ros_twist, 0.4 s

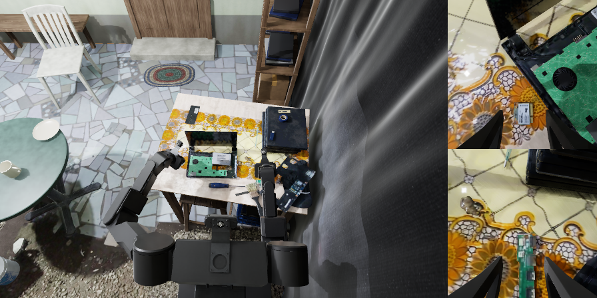R 505 -193 53, 60 -4 -80, 7 -99 10, 42. L 541 242 53, 47 -34 -81, -58 -81 0, 44. Camera -105 -28 1265, 51 3 -86, 4 -100 -2

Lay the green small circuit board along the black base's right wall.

right_twist: {linear: {x: -0.002, y: -0.001, z: -0.001}, angular: {x: 0.00, y: 0.00, z: 0.00}}
right_gripper: {position: 0.042}
left_twist: {linear: {x: 0.000, y: 0.000, z: 0.000}, angular: {x: 0.00, y: 0.00, z: 0.00}}
left_gripper: {position: 0.044}
